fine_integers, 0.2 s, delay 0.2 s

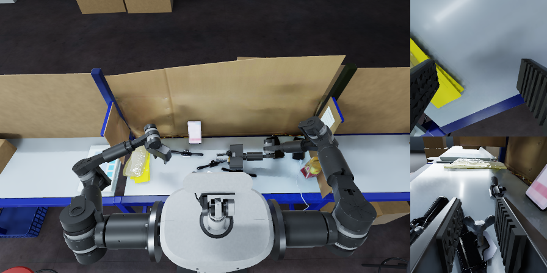R 494 -46 84, 10 98 -19, 99 -10 4, 24. L 457 273 139, 0 0 -100, -50 -86 0, 60. Camera -171 21 1281, 56 1 -83, -1 -100 -2
49449,-4590,8379,-14105,-13218,-12087,2437,45742,27299,13917,-30307,8155,-25,6017

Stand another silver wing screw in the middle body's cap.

49301,-3140,6563,-12795,-13481,-12076,2224,45746,27302,13914,-30307,8155,-24,6010
